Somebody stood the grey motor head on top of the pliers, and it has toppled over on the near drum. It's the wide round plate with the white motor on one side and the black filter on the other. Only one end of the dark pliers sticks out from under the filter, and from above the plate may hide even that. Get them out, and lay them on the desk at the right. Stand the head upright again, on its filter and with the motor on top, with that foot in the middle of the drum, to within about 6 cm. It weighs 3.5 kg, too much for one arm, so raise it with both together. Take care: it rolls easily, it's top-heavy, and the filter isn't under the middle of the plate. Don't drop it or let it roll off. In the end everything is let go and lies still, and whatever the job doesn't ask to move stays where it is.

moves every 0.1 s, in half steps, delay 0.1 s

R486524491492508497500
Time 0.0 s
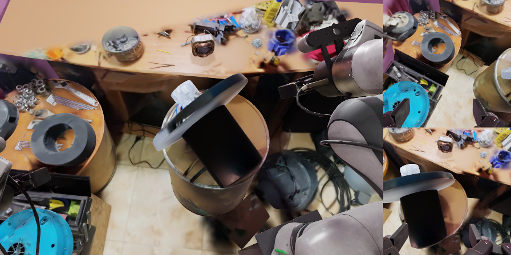C565 R561642348481588544593501537089e606593204 L408644288482588544593501537089e482593157

R473546483485516493500
R457570475478522491500
R455576474477526492500
R448590467474532493500
R440600464474536493500
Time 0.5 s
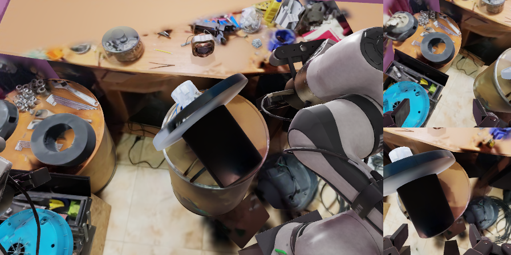C565 R553657342493595530598501519089e600586210 L408644288482588544593501537089e482593157

R436606462473534495500
R434604465474534500500
R434602465479536503500
R433604464482534503500
R434606463485534505500
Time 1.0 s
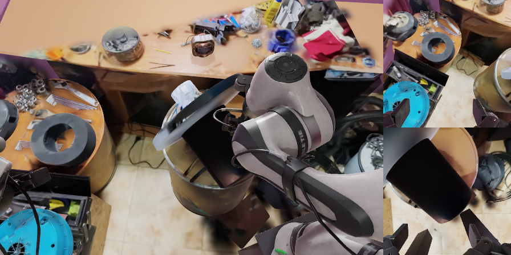C565 R536685331501600507599500485089e588573229 L408644288482588544593501537089e482593157

R434606463487534506500
R435606464491534506500
R434606463494534506500
R433608464495532504500
R433608464495528504500
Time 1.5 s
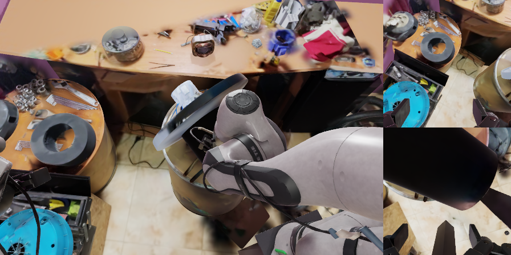C565 R520713321497600497589501455089e574567256 L408644288482588544593501537089e482593157

R436600474492522502500
R442594482489516498500
R453580499495508492500
R460572508502504489500
R474556512511504486500
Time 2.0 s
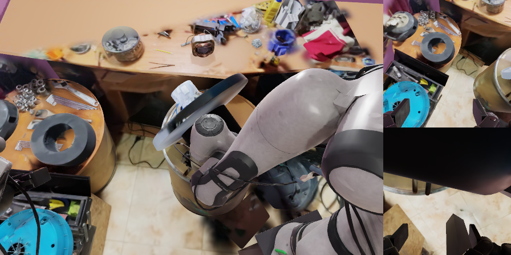C565 R505738315499600492581496441089e557575288 L408644288482588544593501537089e482593157

R477548514515502484500
R482542517521502482500
R485542519522504481500
R488540523527502479500
R489540524530502479500
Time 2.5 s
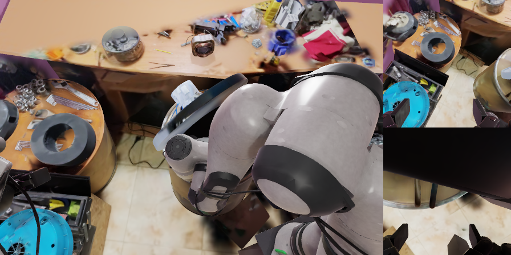C565 R500750318514599507578493438089e538584287 L408644288482588544593501537089e482593157

R490544527536502478500
R492546531539504472500
R492546535544502471500
R492544535544502471500
R499544535540500474500
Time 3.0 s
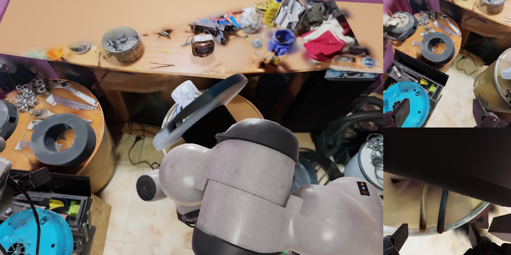C565 R499761325537585538576496435089e517600272 L408644288482588544593501537089e482593157

R503544537538500474500
R505538537528500482500
R508534531520500487500
R509514520508502495500e487538473
R500502507e495516478
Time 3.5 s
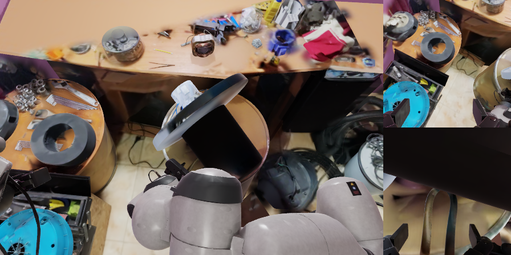C565 R501771333551564557575500434089e504620260 L408644288482588544593501537089e482593157

R495496497
R502498497
R505500503
hold
hold
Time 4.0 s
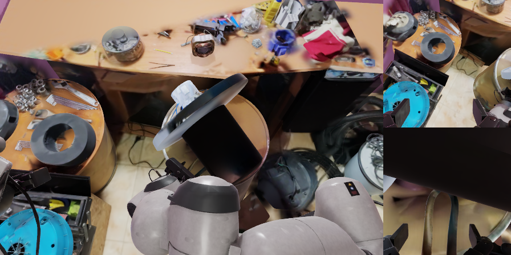C565 R501771334551564557575500434089e504622257 L408644288482588544593501537089e482593157

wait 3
R506510509
R514520519
R519526526
R516526524500502500500e489536491
R510518518e491534480
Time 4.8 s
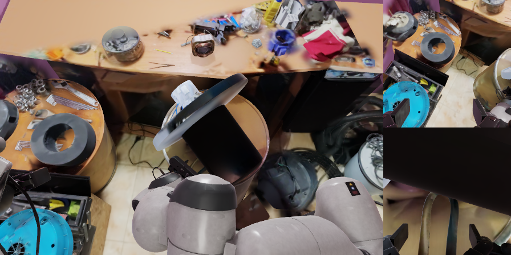C565 R504774337551565557575500433089e503625259 L408644288482588544593501537089e482593157

R508516514
R509516513
R509514515
R504510512500500500460
R500504504500500500460e499512487
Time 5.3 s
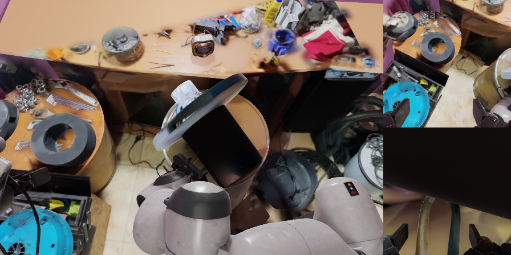C565 R507778340551564557574500433088e502630257 L408644288482588544593501537089e482593157

R497502501502500501460e498510485
R499500502502500501460
R502502501501500498460
R501502503500500500460
R501502503500500500460
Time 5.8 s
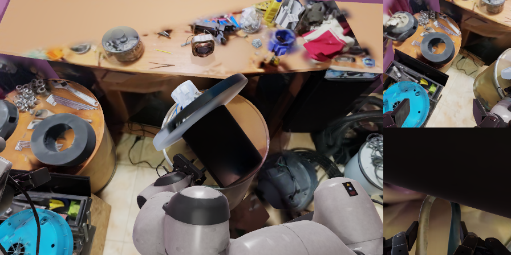C565 R506778340551564557574500433064e501631255 L408644288482588544593501537089e482593157

R501502503500500500460
R501502503
R501502503
R501502503
R501502503
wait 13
R491498492
R482496484
R470494469
R463492458
R462490452496502502490e505490465
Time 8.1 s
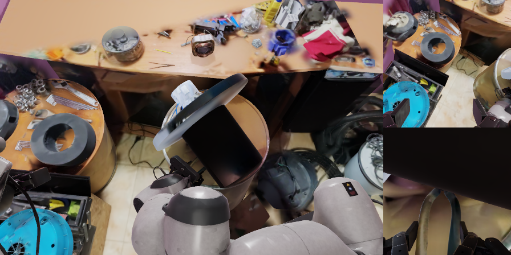C565 R503778337551565557575500433064e502630254 L408644288482588544593501537089e482593157

R462486452e507488467
R454480445494500506490
R448474436493500507490
R445460430486502510490
R445450427484500511490
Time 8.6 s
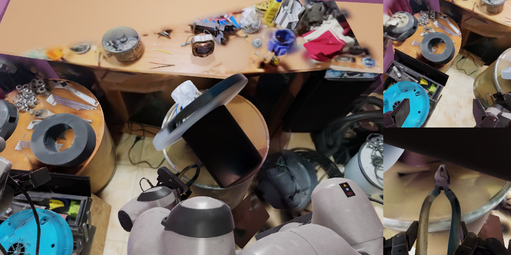C565 R490775323546571553575501433064e504624250 L408644288482588544593501537089e482593157

R452434427481498514490
R462424433481496514490
R476412445481492514490
R483406452484490511490
R496398465490490508490
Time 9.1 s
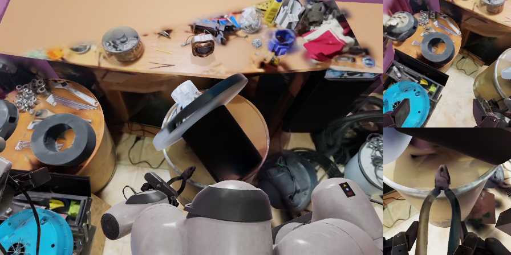C565 R477757307534584542578500437064e514602251 L408644288482588544593501537089e482593157

R500394474495492504490
R507394481498492499490
R510396485498492499490
R511416493
R515436495501496498490
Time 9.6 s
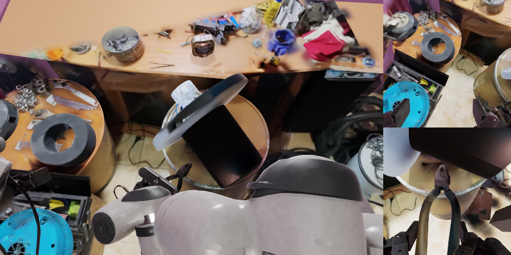C565 R477731302528587541582500443064e532583253 L408644288482588544593501537089e482593157

R509470496
R504492493
R503500495
R500498496
R500498496
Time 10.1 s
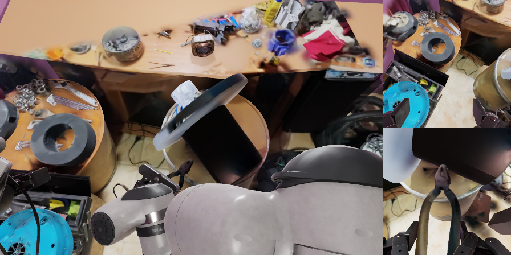C565 R478725302528586542583500444064e537579255 L408644288482588544593501537089e482593157

R502498494
R502498494
R502498494
R502498494
R502498497
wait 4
R504474509494498498490
R506452520489496495490
R517418537482496491490
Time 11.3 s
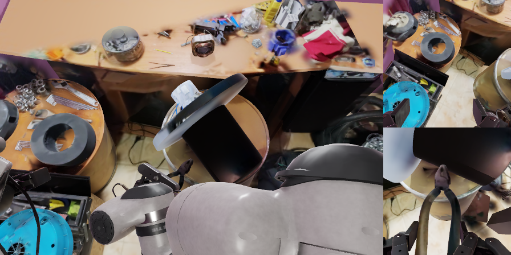C565 R478722303529587540584498445064e540577256 L408644288482588544593501537089e482593157

R524406544479492489490
R536398551473490487490
R548398559470490488490
R562404563468490487490
R566410563469488485490
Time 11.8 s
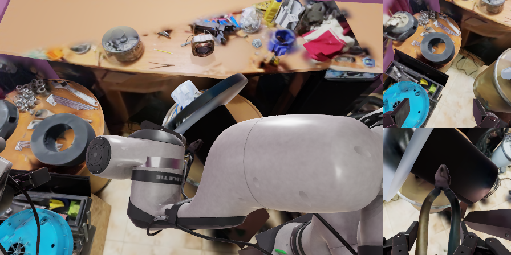C565 R488697317535591521586477455064e558569267 L408644288482588544593501537089e482593157

R576420563469488485490
R579426566468486487490
R587438572467486489490
R589446573469484490490
R591458577472482492490
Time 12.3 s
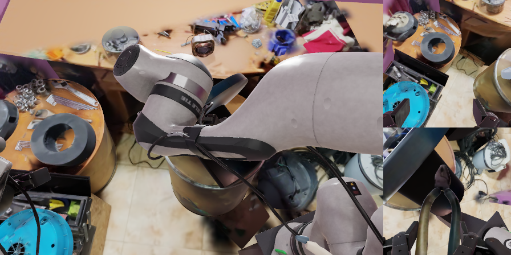C565 R511677334545589499587456477064e570568273 L408644288482588544593501537089e482593157

R593462578475484494490
R597474585476482497490
R595482589478482498490
R589496595483482501490
R586502595485480505490
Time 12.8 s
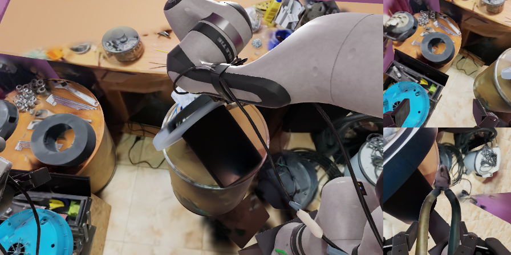C565 R537670355549586486587451503064e571568277 L408644288482588544593501537089e482593157

R577516599488480511490
R573524598491482514490
R561536602496482517490
R552542601499480521490e466520542
R542550602503478525490e476522549
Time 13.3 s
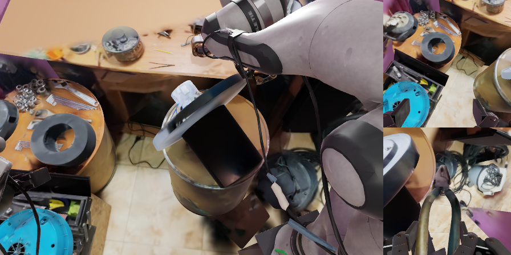C565 R557676380540590487590463523064e562571283 L408644288482588544593501537089e482593157

R536552601504478527490
R518558594508478529490
R510562592510476530490
R504560583511476531490
R502554579510476530490
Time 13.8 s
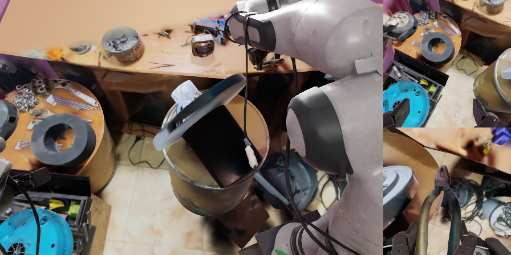C565 R564691404517599498590485541064e558578296 L408644288482588544593501537089e482593157

R493554571511474528490
R491554570511474528490
R491552563512474529490
R489546562512474529490
R487548558513474527490
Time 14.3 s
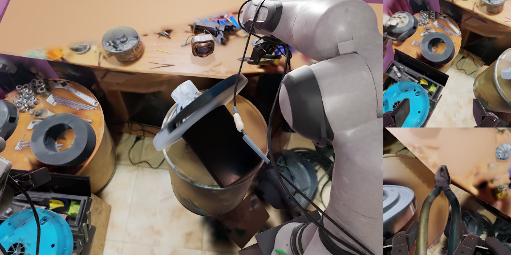C565 R563704421490599508578503562064e560586309 L408644288482588544593501537089e482593157

R484548556513474525490
R484548556514472526490
R485548554515472529490
R486550552516470531490
R485552554517468530490
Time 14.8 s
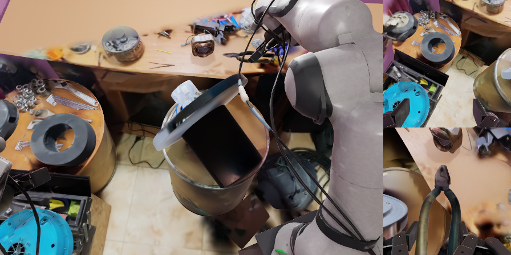C565 R559717434463592514557511581064e568597323 L408644288482588544593501537089e482593157

R482554555518468531490
R480556554522466533490e568590557
R487560551522468536490e574602554
R492560550522472536490
R494564539520480529490
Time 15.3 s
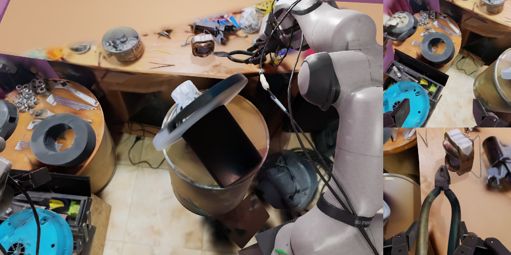C565 R555732446434574513526506596064e582618336 L408644288482588544593501537089e482593157

R492566531515486521490
R496552517508494510490
R501538510
R500524504
R500524504
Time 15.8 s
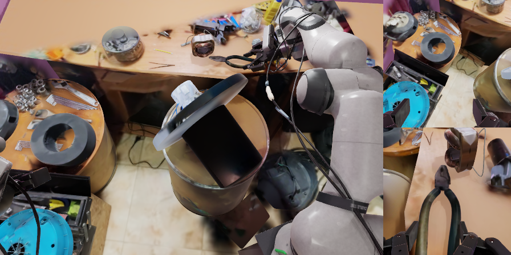C565 R554746450425565512517500599064e589638341 L408644288482588544593501537089e482593157

R502518504499502502525
R502506504501502503525
R502500504500502500525
R502502501500502500519
R503506499500502500511
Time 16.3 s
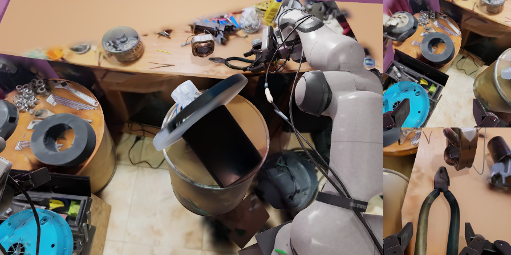C565 R554747451424564513517500599083e589641341 L408644288482588544593501537089e482593157

R503506499
R502504501
R502504501
R503506499
R503506499
R503506499
R502504501
R502504501
hold
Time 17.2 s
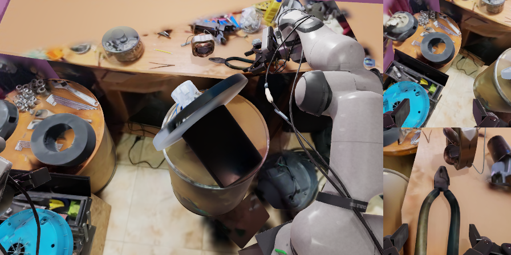C565 R554748450424564513517500599089e589640341 L408644288482588544593501537089e482593157

R502502501
R502502501
R503502499
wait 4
R507480493493502500500 L510518511498498489500
R515458484484506499500 L520536520495494478500
R518440464466516497500 L532558539492492464500
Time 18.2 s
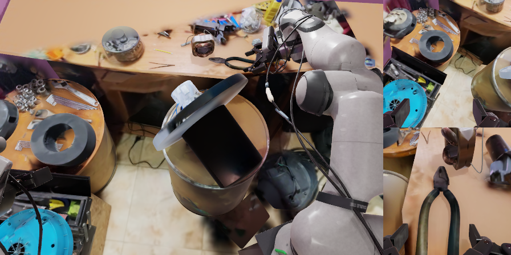C565 R555746450424564513520504598089e589638341 L410647289486590542592496538089e480591159

R513442449453524496500 L538564548490488456500
R503458443448526493500 L544576554489484450500
R498466447446528492500 L547580556489480450500
R499472450446528492500 L549584557489476450500
R501474451447528490500 L547584556488474452500
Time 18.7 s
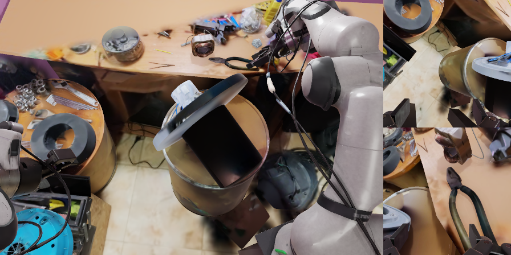C565 R556733438429570500543543580089e586623338 L421667300520592533576464554089e464574177

R501478458446528487500 L545582557490472453500
R499480461448528486500 L546580555488468455500
R497486467448528486500 L542574550491468459500
R499488471448530486500 L538568548491470461500
R501492484446530487500 L533560545493472462500
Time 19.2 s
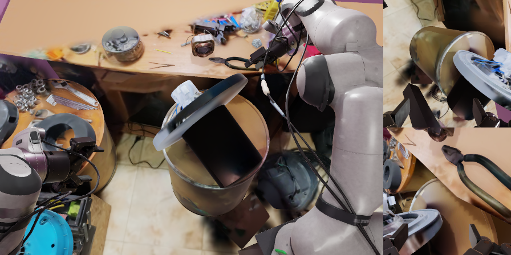C565 R556728427434573484566567535089e582619337 L434688313548581533537447576089e449566205

R503496492445528489500 L532560539495472463500
R502500497445528493500 L534560540494472461500
R504498498446528496500 L536562540492472457500
R501492491447530497500 L537570547490472456500
R496488483447530497500 L537576550489468458500
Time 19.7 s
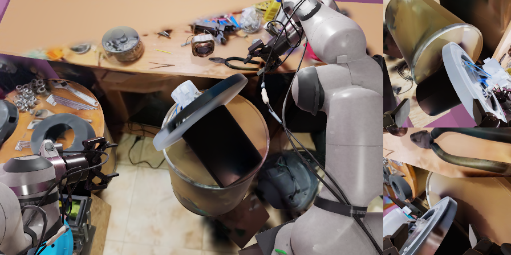C565 R555727424432565467573566480089e585632340 L444705323565563542494449586089e443570233

R489488472447528495500 L542580550490466460500
R488486466446528492500 L543578551491464461500
R486488463447526490500 L542574550493466462500
R486486458450522489500 L539572546495466463500
R486490463461516490500 L534556540497474472500
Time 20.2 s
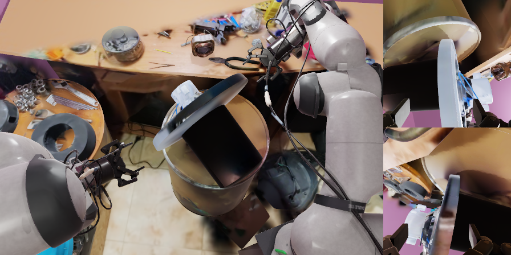C565 R553724416425551456565539434089e588639341 L455725334569542559451468581089e439585261

R486494470473512490500 L528540534498482480500
R490496482487506494500 L512514522498492492500
R497500493 L500504507
L497498501
hold
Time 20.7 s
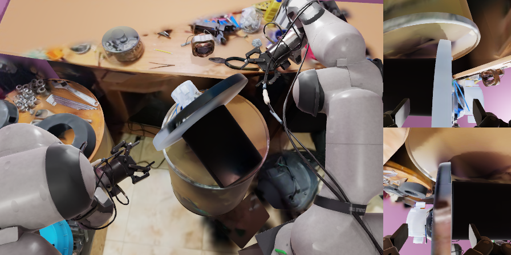C565 R550723411425547454561524425089e586635341 L459732340566536566439476575089e437594270

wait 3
R485506490498500499494 L516504512500500500494
R472514480500500500494 L531508526500500500494
R461518475500500500487 L539514536500500500488
R467514477501500498492 L533516533500500500493
R482506487500500500493 L516510520500498500494
